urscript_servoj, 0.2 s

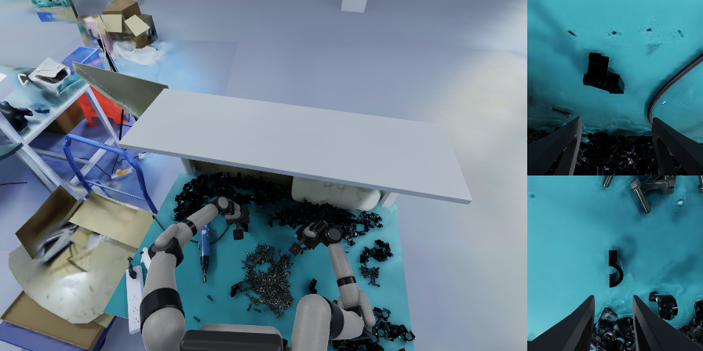R joints -10 38 -7 -106 -46 -33 -98, 462 -236 64, 1 1 -100, 69 72 1, 31. L joints -59 17 -62 -59 -62 -39 -47, 563 73 87, 27 -3 -96, -12 99 -7, 58. Camera -65 -52 1155, 65 2 -76, 4 -100 1
servoj([-0.1738, 0.6687, -0.1146, -1.8523, -0.8059, -0.5825, -1.7093]) # right
rq_move(168) # right
servoj([-1.0247, 0.3047, -1.0801, -1.0249, -1.0793, -0.6881, -0.8252]) # left
rq_move(91) # left

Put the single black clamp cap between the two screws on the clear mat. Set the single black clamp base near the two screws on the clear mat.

servoj([-0.2252, 0.7012, -0.2061, -1.8151, -0.7978, -0.5473, -1.6591]) # right
rq_move(170) # right
servoj([-0.9851, 0.1743, -1.0159, -0.8615, -1.2066, -0.7300, -0.7637]) # left
rq_move(86) # left
